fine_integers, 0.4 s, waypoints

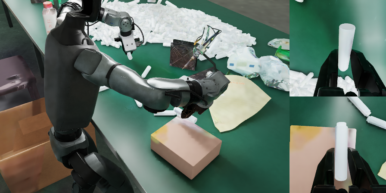R 238 -246 108, -17 44 -88, 96 27 -5, 17. L 305 262 66, 15 13 -98, -95 29 -10, 17. Camera -211 -748 693, 40 68 -61, 86 -51 0
23790,-24588,10836,-16425,-21437,-3508,1727,30513,26176,6597,-17574,23620,289,1690

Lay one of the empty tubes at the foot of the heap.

24434,-26709,9885,-16963,-21317,-4068,318,30110,31719,6135,-19261,22194,303,300
